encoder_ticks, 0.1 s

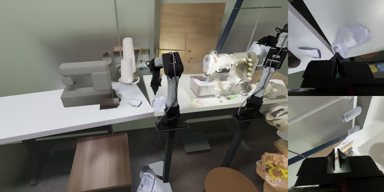R joints -48 117 134 -56 -45 77, 430 -536 373, 89 6 -44, -44 25 -86, 9. L joints 9 98 70 -56 4 30, 292 326 72, 12 -5 -99, -37 -93 0, 0. Camera -737 562 767, 82 -12 -57, -15 -99 -1
1499,3375,3573,1411,1538,2925,9,2148,3161,2841,1415,2093,2393,0

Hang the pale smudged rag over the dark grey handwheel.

1490,3379,3611,1437,1463,2900,0,2148,3161,2842,1415,2093,2393,0
